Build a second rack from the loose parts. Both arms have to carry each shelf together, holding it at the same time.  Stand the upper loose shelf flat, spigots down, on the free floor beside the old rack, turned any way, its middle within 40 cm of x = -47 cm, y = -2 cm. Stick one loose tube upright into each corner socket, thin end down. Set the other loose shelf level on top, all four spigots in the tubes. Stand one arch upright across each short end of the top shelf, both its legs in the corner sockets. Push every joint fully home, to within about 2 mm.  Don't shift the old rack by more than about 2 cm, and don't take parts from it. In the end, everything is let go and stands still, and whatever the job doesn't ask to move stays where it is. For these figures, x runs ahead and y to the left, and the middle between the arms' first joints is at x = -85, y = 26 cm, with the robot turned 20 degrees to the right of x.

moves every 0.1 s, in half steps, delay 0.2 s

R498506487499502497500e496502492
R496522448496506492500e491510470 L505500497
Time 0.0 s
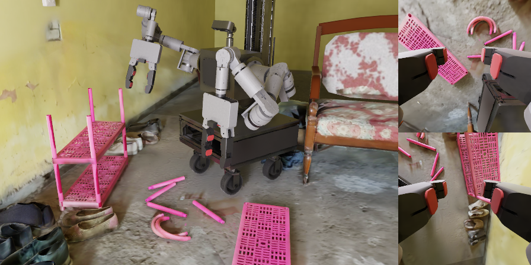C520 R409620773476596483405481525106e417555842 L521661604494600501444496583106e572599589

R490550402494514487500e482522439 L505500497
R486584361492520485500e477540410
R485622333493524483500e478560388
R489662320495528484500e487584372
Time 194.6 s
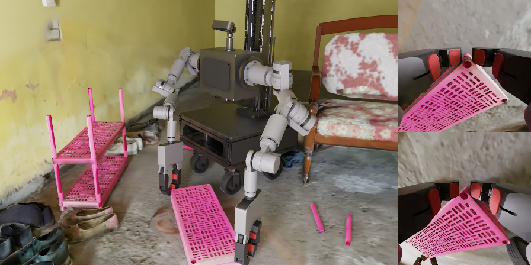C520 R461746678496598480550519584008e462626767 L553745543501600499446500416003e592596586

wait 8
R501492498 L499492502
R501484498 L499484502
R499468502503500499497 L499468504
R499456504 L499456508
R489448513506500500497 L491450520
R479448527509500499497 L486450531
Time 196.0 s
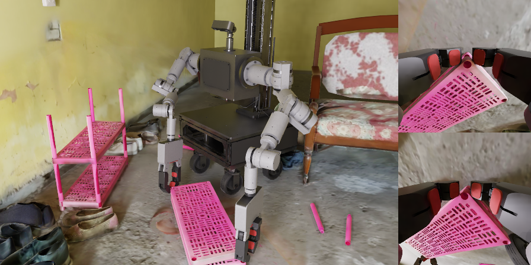C520 R461742678496598482550518585006e461624767 L554740544501600499446500416003e594593585

R477468526509500499497 L484470530499500502498
R479490520 L486490525
R482498517504500499498 L486498525
R481500519 L484498524500498500498
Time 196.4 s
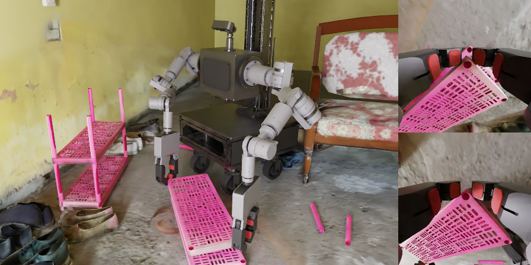C520 R457733683496599487550513586003e457620766 L551733550500600499446500416003e598587584

R481498519504500501498 L484498524
R481498519504500499498 L484498524
R484498516 L487498521
R484498516503500499498 L487500519
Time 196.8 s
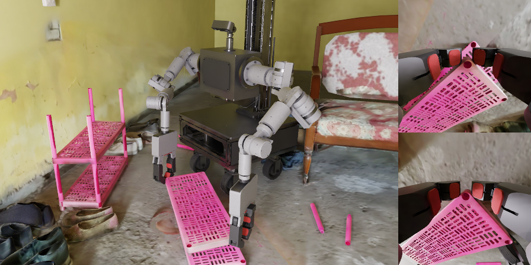C520 R453734687497599490549510586003e455620767 L548733555501600499447500415003e598585584

R484500518504500499498 L484500522
R481500519 L484500524
R481498519504500501498 L484500524
R481500521 L486500525
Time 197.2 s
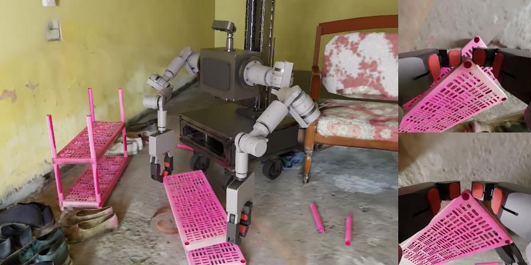C520 R449733691497600493549508587003e453620768 L545733560501600499447500415003e597585584

R481500519504500499498 L484500524502500501498
R481500521e484490503 L484500524
R487498513 L487500519
R487498515503498499498 L487498519
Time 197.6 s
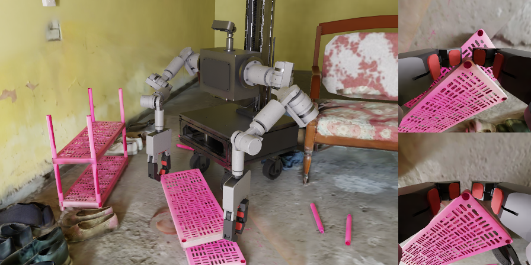C520 R445733695497600495549505587003e451619769 L542733564501600500447500415003e595584584

R484498518 L486498523
R483500520 L484500524500500500498
R482500522503500499498 L484500524
R482500522 L484500524
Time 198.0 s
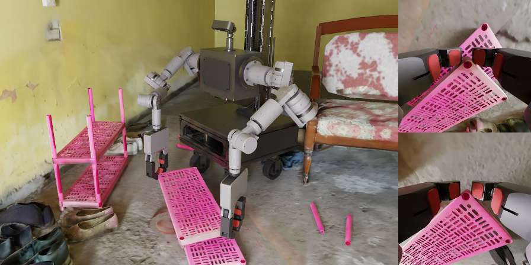C520 R441733699497600497548504588003e447619771 L540733569501600500448501415003e593583585

R485500520503500499498 L482500524
R486500517 L485500520500500500498
R486500518 L487500521
R483500520 L484498524
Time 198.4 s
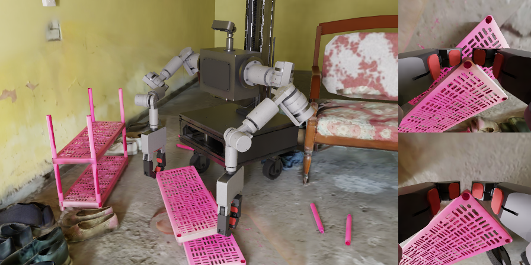C520 R438733703498600499548502588003e445620774 L537733574501600500448501414003e591583585

R482500522502502501498 L481498525
R484500522 L484500524
R484498522 L484500524
R482498524 L481500525
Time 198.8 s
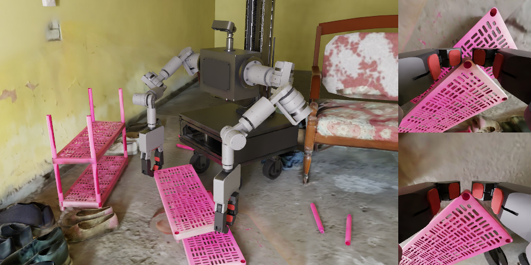C520 R434733708497600499547502588003e441621777 L534733578501600500449501414003e588582585

R482500522 L481500525
R489500513 L488500517
R489500515 L488500517
R487500519 L485500520
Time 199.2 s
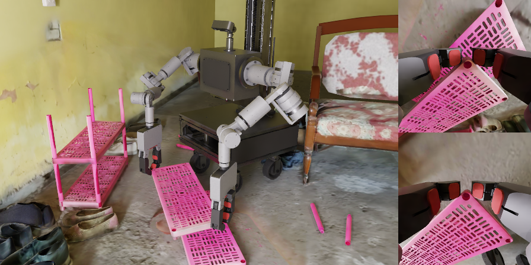C520 R431733712497600500547502588003e438622782 L530733583501600500449501414003e584581586

R484500522 L484500524
R484500524 L484500524
R484500524 L481500525
R484500524 L481498525
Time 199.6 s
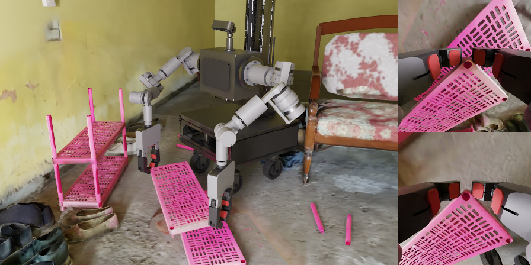C520 R428733716497600499547502588003e436623785 L528733587501600500449501414003e582581587

R487500519 L485498520
R489500520 L485500520
R488500523 L484500524
R486500525 L481500525
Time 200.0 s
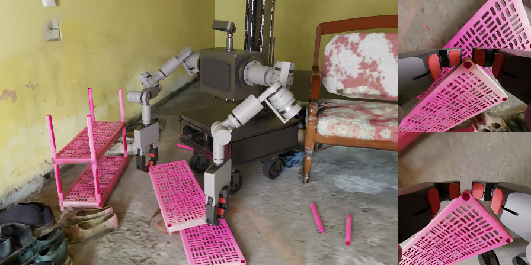C520 R425733721497600499547502588003e433624790 L525733592501600500448501414003e578580588

R486500525 L482500524
R488500525 L482500524
R488500525 L481500525
R489500522 L484500522
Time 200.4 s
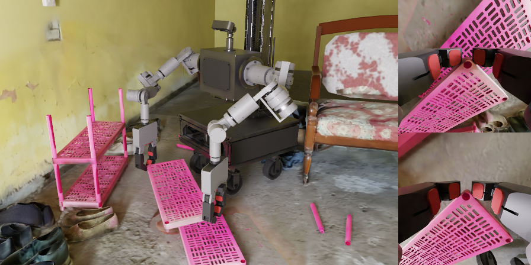C520 R422732726497600499548502588003e430625795 L521733596501600500448500415003e574580589

R489500522 L484500522
R490500524499502502498 L482500522
R489500526 L482500524499502502498
R489500528 L481500525
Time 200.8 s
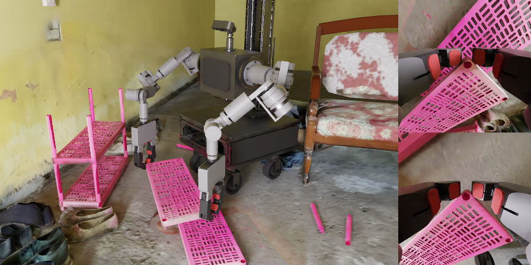C520 R420732731497600499548502588003e428625800 L518732601501600500448500415003e570579591

R489500528 L481498525
R488500525 L482498524
R488500525 L484500524
R492500518 L487500519
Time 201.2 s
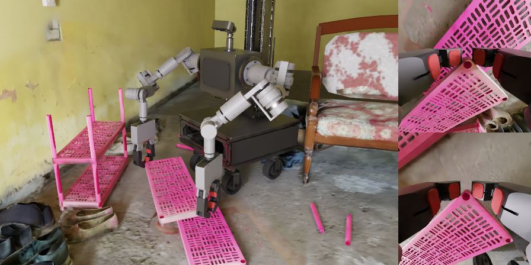C520 R417732736496600499549502587003e426626806 L515732606500600499447500415003e567579593

R494500519500502500498 L486500518
R493500523 L482500522
R491500527 L482500524500502500498
R491500527 L482500524
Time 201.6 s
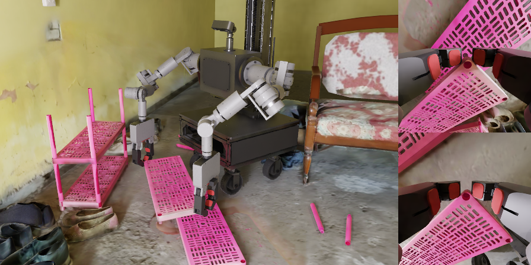C520 R415732741496600499549502587003e425626810 L512732609500600499447499416003e563579594

R491500529500502500498 L481500525
R489500528 L483500526
R490500524 L484500522
R493500523500502500498 L484500522499502502498
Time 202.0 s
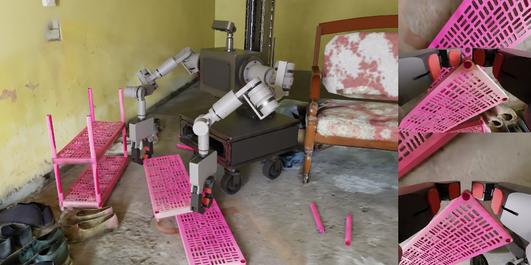C520 R413732746496600499550502586003e423626815 L508732614500600499446499416003e559579597

R494500525 L484500524
R493500527 L482500524
R491500527499502502498 L482500524
R491500527 L482500524502502501498
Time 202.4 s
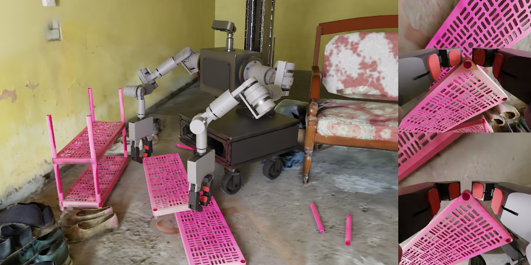C520 R412732752496600500551502586003e422626821 L506732619500600499445499416003e556579599

R493500527500502500498 L482500524
R493500527 L484500524
R493500527 L484500524500502500498
R493500527500502500498 L484500524
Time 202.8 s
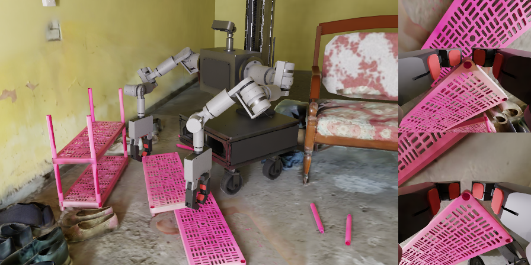C520 R410732757495600499552503585003e422625826 L502732623500600499444499417002e552579602

R493500527 L484500524
R493500527500502500498 L484500524500502500498
R495500528 L484500524
R495500528500502500498 L482500524
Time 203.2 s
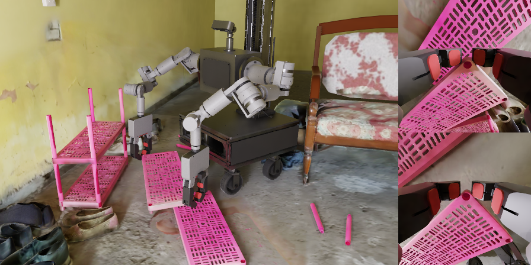C520 R408732763495600500553503585003e421624832 L499732627500600499443499418002e549580605

R493500527 L482498524500502500498
R493500527499502502498 L484500524
R495500528 L484500524500502500498
R495500528500502500498 L484500524502504501498
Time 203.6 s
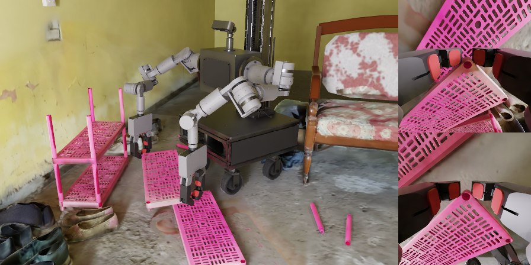C520 R407732769495600500554503584003e421623837 L496732632500600499442499419002e545580609

R495502528 L484500524
R495500528500504500498 L484500524
R495500528 L484500524500502500498
R498500520 L487500519
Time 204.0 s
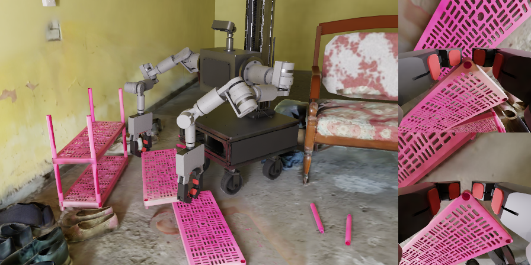C520 R406732775495600500555503583003e421622843 L492732636500600499441499420002e542581612

R498500520 L487500519500502500498
R498500525500502500498 L485500520
R497500528 L484500524499502502498
R497500528500504500498 L484500524499504502498
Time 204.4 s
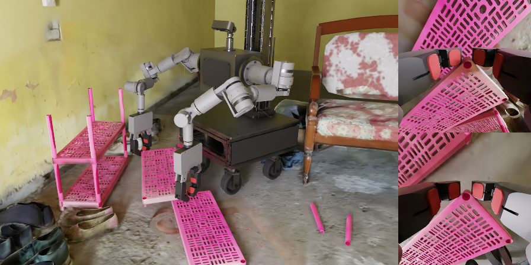C520 R405732780494600500557503582003e422620848 L490732640500600499440499420002e540582615

R497500528 L484500524
R497500528 L484500524
R495500528500504500498 L484500524500504500498
R498500518 L490500518
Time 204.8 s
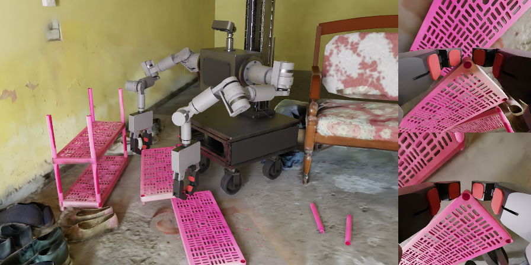C520 R405732786494600500558503581003e422618853 L487732645500600499438499421002e537582619

R499500516 L490500518
R499500523500502500498 L486500518
R500500527499504502498 L484500524502502501498
R499500529 L484500524
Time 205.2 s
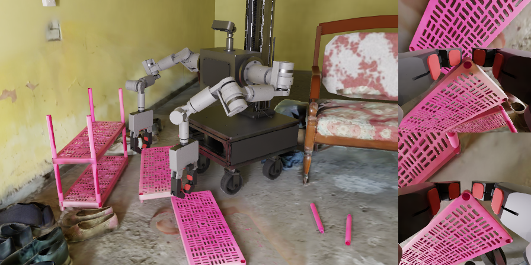C520 R404732790494600500559503581003e423616857 L484732648500600498437498422002e535583622

R497500528 L484500524500504500498
R497500528500504500498 L484500524
R499500523 L489500522
R500500521 L487500521502504501498
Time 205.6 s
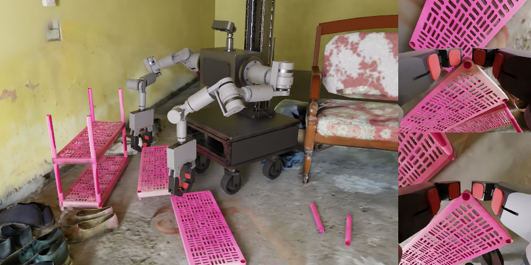C520 R404732796493600500561504579003e425613863 L481732653500600499436499424002e533585626

R498500525500504500498 L484500522
R499500529 L484500524
R501500530 L486500525500504500498
R499500529500504500498 L486500525
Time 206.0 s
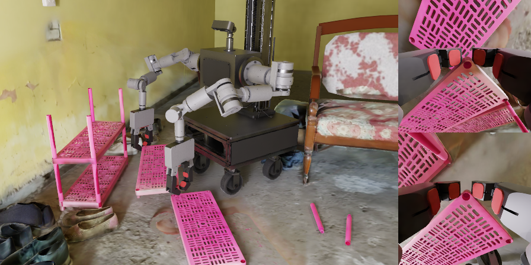C520 R403732801493600501562504578003e426610867 L478732657499600499434499425002e531586630

R500500527 L484500524
R500500527 L484500524500504500498
R500500519498502499498 L490500518
R500500519500504500498 L492500518
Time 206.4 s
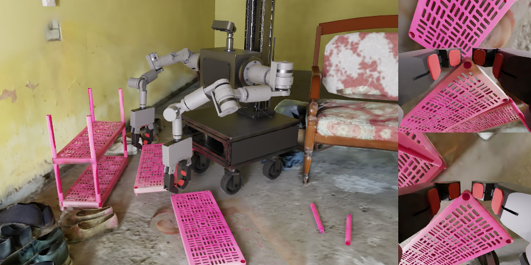C520 R403732807493600501564504577003e427607871 L475732661500600499433499426002e529588634

R501500523 L487500521501502503498
R500500527 L484500524
R501500530500504500498 L482500524499504502498
R501500530 L485502527
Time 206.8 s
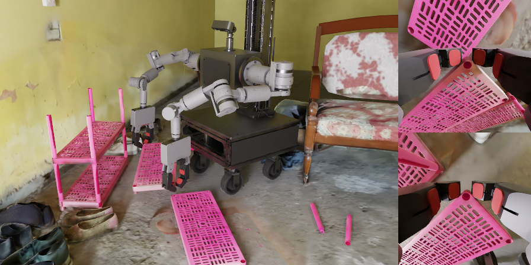C520 R403732812493600501565504576003e429603875 L473732665499600499431498427002e528589638

R501498530498504499498 L485500527502504501498
R501498523 L489500522
R501500521500502500498 L487500519501502503498
R501500523500504500498 L484500522501502504498
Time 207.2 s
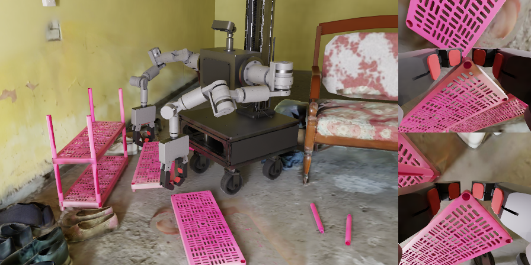C520 R403732818493600501567504575003e431599879 L469732669498600499430498429002e527591643

R501500528 L482502524501504504498
R501500530500504500498 L484502524e499516516
R501500530 L484500524501504503498
R501500528500504500498 L484500524501504504498
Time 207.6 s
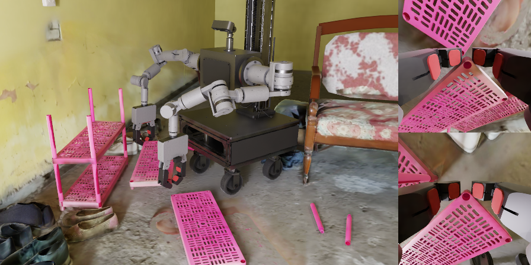C520 R403732823493600501568504573003e433594882 L466733673496600500428497430002e526592645

R501500528 L484500524
R500500519 L488500517
R500500519500502500498 L490502518501502504498
R503500524500504500498 L485502520502504507498
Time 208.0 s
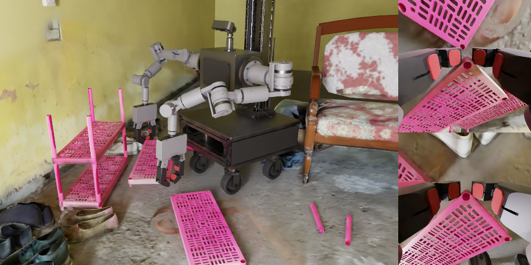C520 R404732829493600501570504572003e435590885 L463733678494600500427496432002e526594649

R503500528 L482500524503502505498
R503500528500504500498 L481500525501502504498
R501500530 L483500526501502504498
R501500530500504500498 L483500526503502505498
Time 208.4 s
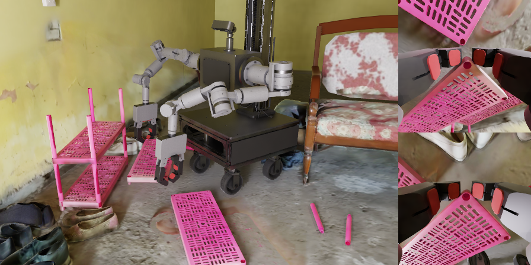C520 R404732834493600501571504570003e437586886 L461733681491600501425493434002e525594650

R501500521 L487500521503502505498
R501502521 L485502520503502505498
R503504524500502500498 L482506522503502505498
R501504528 L483506526502502507498
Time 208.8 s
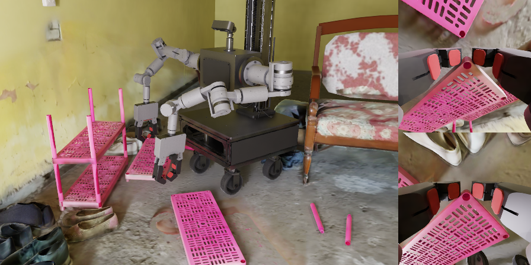C520 R404732839493600501572504569003e439582888 L457733686487599502425491435002e525595652

R501504528500504500498 L483506526502502507498
R503506528 L482506524503502505498e502518507
R503506528500504500498 L482504524503502505498e504518508
R503504522 L487506521501502504498
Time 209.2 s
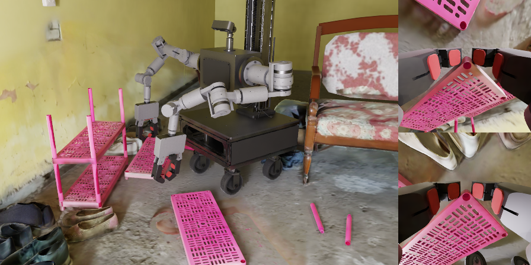C520 R405733845493600502574504568003e440579889 L454734690483599503424489436002e525596653

R501514511 L492514512501500504498
R501524504 L496524507501500504498
R500528500 L495528503
R501528503 L497530503501500503498
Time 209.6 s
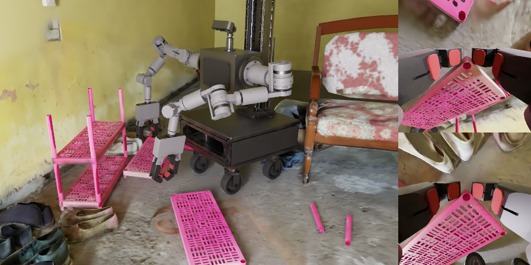C520 R405735849493600502575504566003e441578889 L451736693480598504423487437002e526599655

R501528503500502500498 L498528506501502504498
R502526501 L499526504
R502524501 L497522501501500503498
R502516501 L499516504
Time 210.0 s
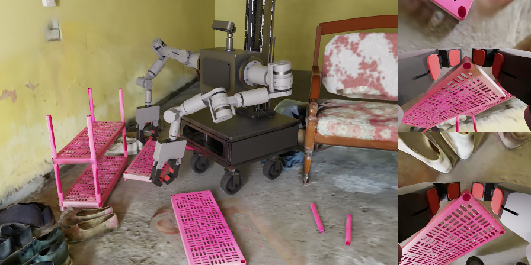C520 R405741850493600502575504566003e440582889 L451742694478597504423485438002e526602655

R500514500 L497512501
R500516500 L499512502499500502498
R501516498 L499512504
R501516498 L496508501e504514493
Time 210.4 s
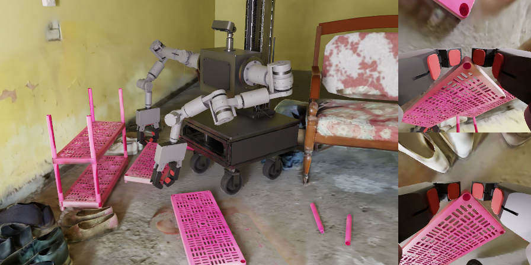C520 R405745850493600502575504566003e439584888 L451746694477597505423485438002e527605656

R500514500 L499508502501500503498e505514491
R501512498 L501510503
R501512498 L500508500
R500510500 L499506502
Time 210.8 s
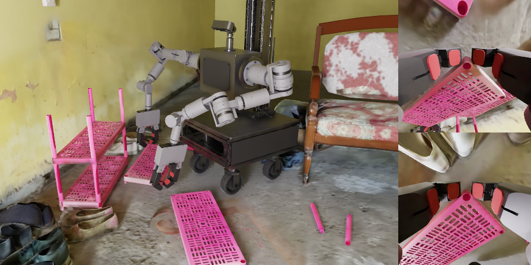C520 R405748850493600502575504566003e438586887 L451748694476597505423484438002e528607655

R500510500 L497506501
R501508498 L497504501
R503508499 L499504502
R502508501 L499504502
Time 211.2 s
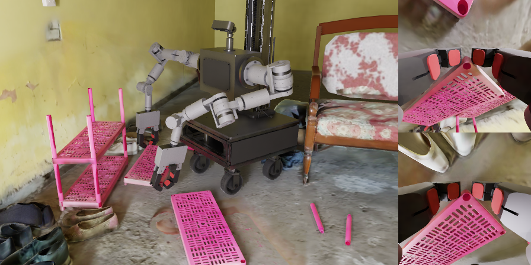C520 R405750850493600502575504566002e438588887 L451749694476597505423484438002e528608655

R500506500 L499504502
R501504498 L499504502499500502498
R501506498 L499504502
R500506500
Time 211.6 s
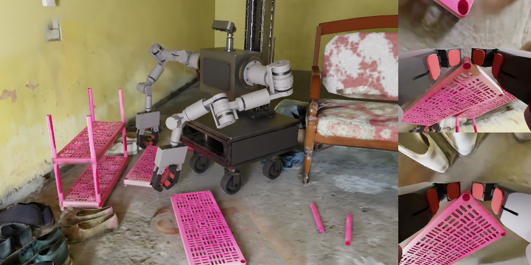C520 R405751850493600502575504566002e438589887 L451750693475597505424484438002e528609656

R503506499 L497502503
R503504499
R501504498 L499502502
R501506498 L497502501
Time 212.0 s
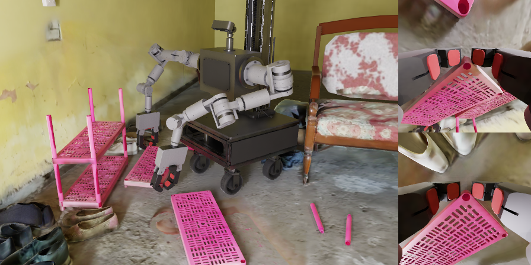C520 R404752850493600502575504566002e437590886 L451751694475597504424483438002e528609656

R500506500 L497504501
R503506499 L499504502e504508493
R503506499 Le505508491
L499502502501500503498
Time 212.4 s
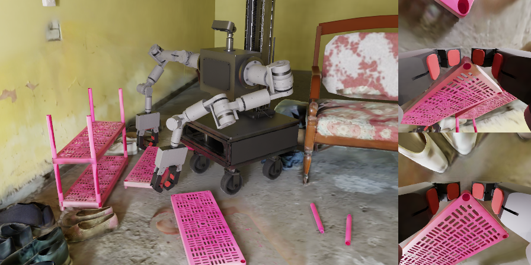C520 R404753850493600502575504566002e437590886 L451751693475597504424483438002e529610656

hold
hold
hold
hold
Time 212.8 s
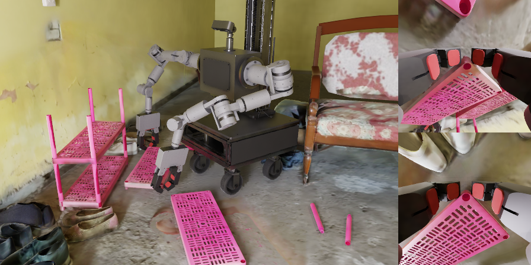C520 R405754850493600502575504566002e437591886 L451752694474597505424483438002e529611655

R501498498500500500540 L499496502500500500540
R500494500500502500540 L499494502500500500540
R501494498500500500540 L499494504500500500540
R500494500500500500540 L496492499500500500540
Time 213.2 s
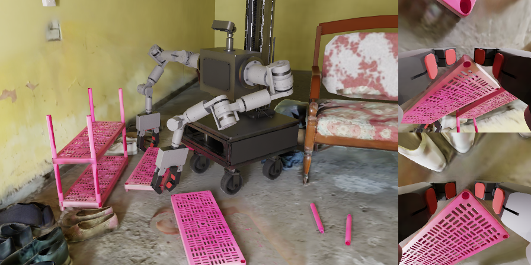C520 R406754850494600502575504566035e437591886 L451752694474596505424483438035e529611655

R500500500500500500540 L500500500500500500540
R500500500500500500526 L500500500500500500527
R501498498500500500514 L500500500500500500518
L499500502500500500507
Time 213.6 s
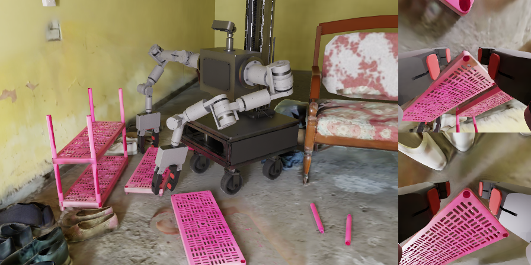C520 R406753849494600501575504566097e437590886 L451750695474597505424483438095e529610655

R499484502 L499484502
R499468502 L499466504
R499460504 L496458501
R499460504 L497460501
